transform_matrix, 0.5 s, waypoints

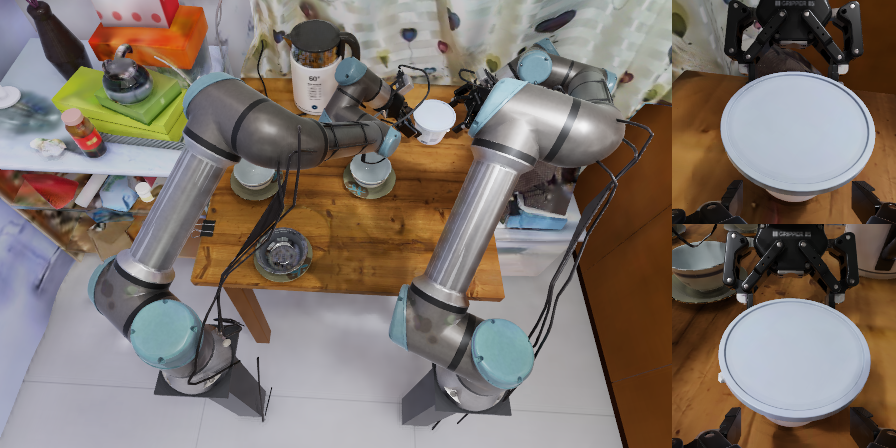R 735 -313 55, -13 68 -72, 98 19 0, 88. L 714 -209 53, 14 -68 -72, -98 -19 0, 87. Camera -198 -11 981, 51 2 -86, 5 -100 1
right matrix: -0.143 0.981 -0.131 0.735 0.710 0.194 0.677 -0.313 0.690 0.004 -0.724 0.055; gripper: 0.088
left matrix: 0.140 -0.981 0.135 0.714 -0.704 -0.194 -0.683 -0.209 0.696 0.000 -0.718 0.053; gripper: 0.087

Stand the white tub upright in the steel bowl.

right matrix: -0.141 0.981 -0.133 0.732 0.709 0.194 0.678 -0.301 0.691 0.001 -0.723 0.049
left matrix: 0.142 -0.980 0.136 0.717 -0.704 -0.197 -0.682 -0.220 0.695 0.001 -0.719 0.047; gripper: 0.088
